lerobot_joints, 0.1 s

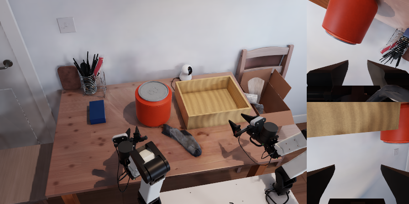R joints 13 76 9 63 -10 1, 325 -193 158, 92 40 -7, -39 92 6, 88. L joints 22 80 12 66 38 -25, 342 327 164, 96 -26 -4, 22 87 -44, 39. Camera -455 370 1113, 71 -13 -69, -18 -98 0
{"right_j1.pos": 12.8, "right_j2.pos": 76.0, "right_j3.pos": 8.5, "right_j4.pos": 62.9, "right_j5.pos": -10.0, "right_j6.pos": 1.4, "right_grip.pos": 100, "left_j1.pos": 21.8, "left_j2.pos": 79.7, "left_j3.pos": 12.1, "left_j4.pos": 66.3, "left_j5.pos": 38.3, "left_j6.pos": -24.7, "left_grip.pos": 44}

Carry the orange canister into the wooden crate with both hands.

{"right_j1.pos": 13.5, "right_j2.pos": 84.9, "right_j3.pos": 15.6, "right_j4.pos": 66.5, "right_j5.pos": -14.9, "right_j6.pos": 0.6, "right_grip.pos": 100, "left_j1.pos": 22.5, "left_j2.pos": 87.9, "left_j3.pos": 18.8, "left_j4.pos": 69.0, "left_j5.pos": 43.6, "left_j6.pos": -31.4, "left_grip.pos": 43}
